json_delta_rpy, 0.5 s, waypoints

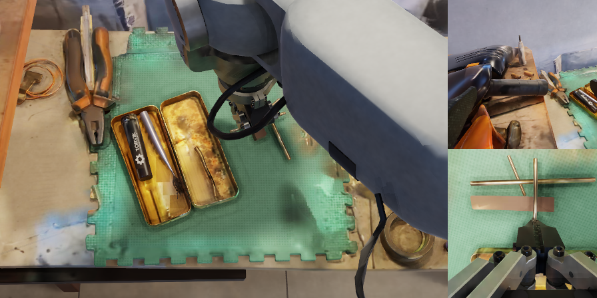R 593 -68 19, 2 -6 -100, -93 -36 0, 3. L 419 224 221, 96 -11 -27, -12 -99 -2, 100. Camera 297 1 705, 36 -6 -93, -2 -100 6

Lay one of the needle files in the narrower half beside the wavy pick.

{"right": {"position": {"x": -14.5, "y": 9.7, "z": 25.8}, "rotation": {"roll": 0.0, "pitch": -0.4, "yaw": 18.1}, "grip": 0.00}}
